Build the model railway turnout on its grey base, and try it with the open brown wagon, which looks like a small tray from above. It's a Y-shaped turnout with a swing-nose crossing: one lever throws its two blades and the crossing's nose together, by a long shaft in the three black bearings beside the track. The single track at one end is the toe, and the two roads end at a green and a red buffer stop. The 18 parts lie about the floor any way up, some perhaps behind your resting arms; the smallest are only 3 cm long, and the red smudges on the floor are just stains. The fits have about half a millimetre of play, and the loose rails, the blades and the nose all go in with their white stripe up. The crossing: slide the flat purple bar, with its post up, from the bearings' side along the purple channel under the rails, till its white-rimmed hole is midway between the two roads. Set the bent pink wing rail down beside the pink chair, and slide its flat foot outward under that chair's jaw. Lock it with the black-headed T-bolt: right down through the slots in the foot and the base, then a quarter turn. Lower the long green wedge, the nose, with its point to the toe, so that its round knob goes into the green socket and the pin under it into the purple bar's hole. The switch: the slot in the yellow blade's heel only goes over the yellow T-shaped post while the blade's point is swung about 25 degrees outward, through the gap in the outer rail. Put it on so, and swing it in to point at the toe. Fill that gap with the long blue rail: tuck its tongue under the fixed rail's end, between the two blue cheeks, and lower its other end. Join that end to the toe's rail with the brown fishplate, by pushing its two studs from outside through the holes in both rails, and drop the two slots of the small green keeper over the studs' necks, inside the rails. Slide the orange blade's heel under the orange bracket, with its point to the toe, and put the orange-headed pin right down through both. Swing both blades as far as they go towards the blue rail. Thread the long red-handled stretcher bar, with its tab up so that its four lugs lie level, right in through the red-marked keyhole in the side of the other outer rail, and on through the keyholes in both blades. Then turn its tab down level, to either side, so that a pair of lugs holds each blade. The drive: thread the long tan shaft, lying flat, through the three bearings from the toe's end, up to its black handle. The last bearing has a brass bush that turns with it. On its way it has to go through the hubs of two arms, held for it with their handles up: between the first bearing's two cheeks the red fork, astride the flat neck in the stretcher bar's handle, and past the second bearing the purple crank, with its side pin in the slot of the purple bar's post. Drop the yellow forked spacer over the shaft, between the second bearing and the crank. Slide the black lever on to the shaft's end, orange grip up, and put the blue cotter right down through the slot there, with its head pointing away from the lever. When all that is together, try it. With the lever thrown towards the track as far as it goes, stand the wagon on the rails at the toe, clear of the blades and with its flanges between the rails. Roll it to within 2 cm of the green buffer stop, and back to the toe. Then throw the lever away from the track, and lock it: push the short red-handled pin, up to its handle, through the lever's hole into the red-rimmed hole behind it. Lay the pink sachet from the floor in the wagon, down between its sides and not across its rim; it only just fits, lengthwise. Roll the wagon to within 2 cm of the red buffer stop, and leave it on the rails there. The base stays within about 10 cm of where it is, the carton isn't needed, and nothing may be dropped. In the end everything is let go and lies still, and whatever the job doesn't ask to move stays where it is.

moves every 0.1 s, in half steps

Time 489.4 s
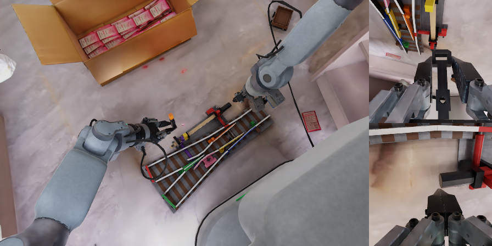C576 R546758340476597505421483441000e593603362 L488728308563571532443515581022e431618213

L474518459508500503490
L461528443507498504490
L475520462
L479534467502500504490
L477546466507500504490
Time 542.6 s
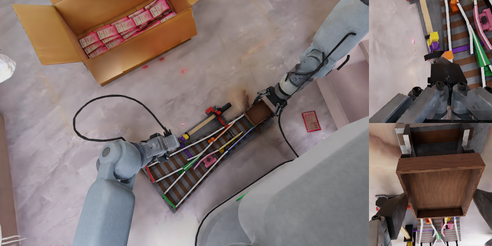C576 R570758326460587471558500419072e605603363 L488734294540586530539514409000e448640186

R500504500e516506498
R500504500
hold
hold
hold
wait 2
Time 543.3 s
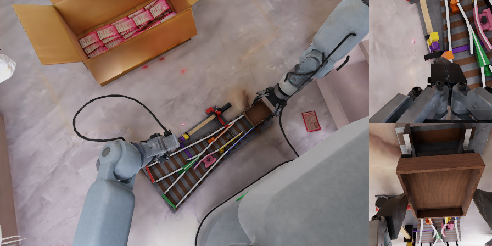C576 R570758326459587471558500419072e606603363 L488734294540586530539514409000e448640186

R494502494
R485502486
R472502477
R464502472
R454502461502494501490
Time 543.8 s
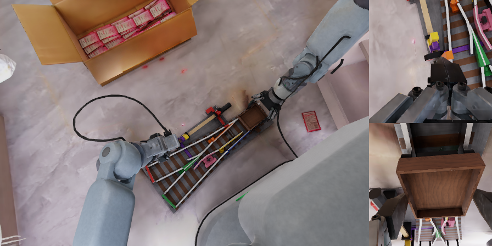C576 R563758321460587471559500419072e603604363 L488734294540586530539514409000e448640186

R448504455502488501490
R467504469500490500490
R469504470501494498490
R459504464501494498490
R469502470500494500490
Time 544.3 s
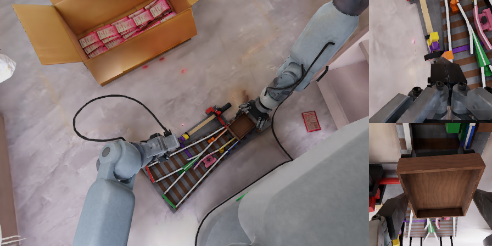C576 R552758312461586468564501424072e594607362 L488734294540586530539514409000e448640186

R472502470e461508494
R461504461e453510491
R470502469
R472502470
R461502461
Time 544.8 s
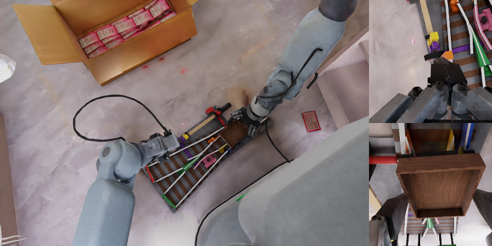C576 R543758305461586468565501424072e586609360 L488734294540586530539514409000e448640186

R469502468
R469502468
R460502459
R469502468
R471502467501492498490
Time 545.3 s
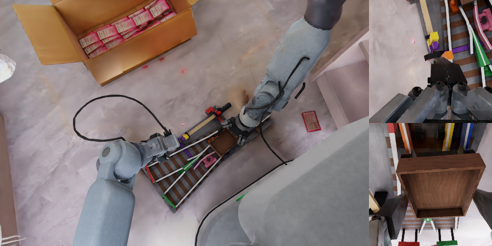C576 R534758296462586468565501424072e579612358 L488734294540586530539514409000e448640186

R461502458501488498490e480518490
R470502466500490500490e501522496
R471502464498494499490
R463502457500494500490
R470502466
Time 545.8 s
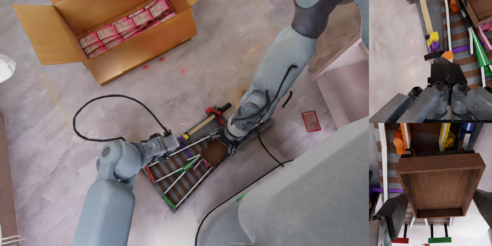C576 R525758286464586465571501430072e575616355 L488734294540586530539514409000e448640186

R471502467e504528493
R461502458e505538489
R470502466
R468502465
R460502455
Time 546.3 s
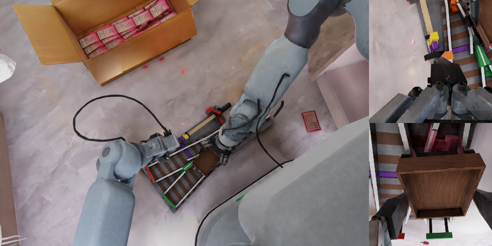C576 R516758278464587465571501430072e573622353 L488734294540586530539514409000e448640186

R470502466e506536487
R470502466e515540488
R461502458
R468502465
R470502466
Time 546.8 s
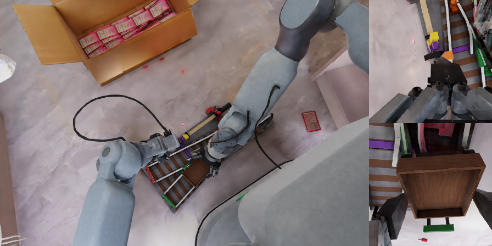C576 R508758269464586465571501430072e571630348 L488734294540586530539514409000e448640186

R462502456e495542475
R470502466e512546482
R473502468
R471502467
R468502465
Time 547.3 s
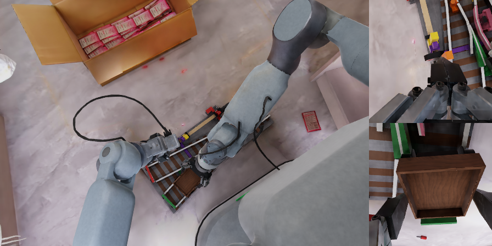C576 R499758260464587465571501430072e569637343 L488734294540586530539514409000e448640186

R483502479e513532484
R487502484e520534487
R487502484
R485502483
R487500487
